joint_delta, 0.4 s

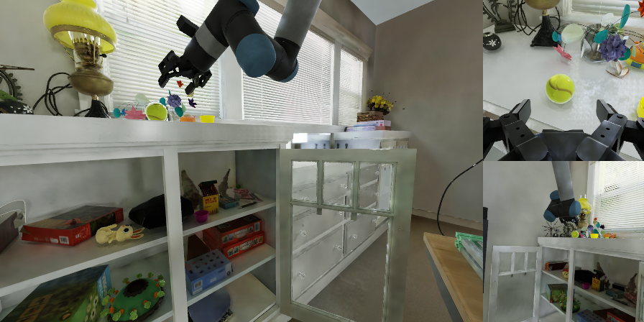R joints -184 -45 107 -211 -84 -3, 756 107 97, 86 5 -51, 5 -100 -1, 85. Camera 269 450 -64, 58 -80 -11, -81 -58 -2

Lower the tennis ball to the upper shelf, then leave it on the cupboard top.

R501518487486509492500
